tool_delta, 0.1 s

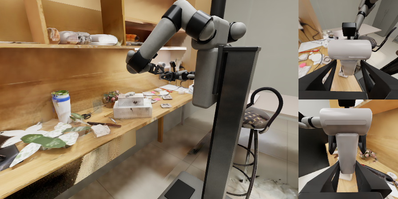R 91 195 1088, -94 0 -35, -35 1 94, 36. L 86 154 1087, 89 32 34, 36 0 -93, 65. Camera 456, 0 33 95, 100 0 0

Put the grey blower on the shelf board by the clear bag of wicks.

R500500500500500500464 L500500500500500500459
